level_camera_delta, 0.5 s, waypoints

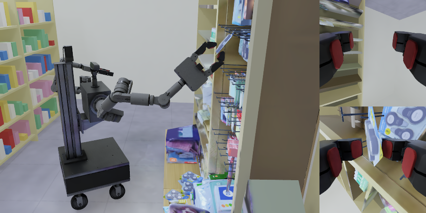R 349 248 1674, 74 -60 32, 66 73 -17, 23. L -500 651 2764, 85 31 41, -43 -1 90, 106. Base. Camera 1394, 0 34 94, 100 0 0

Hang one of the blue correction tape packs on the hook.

R500499499500500500583 L500500500500500500500 B500500500
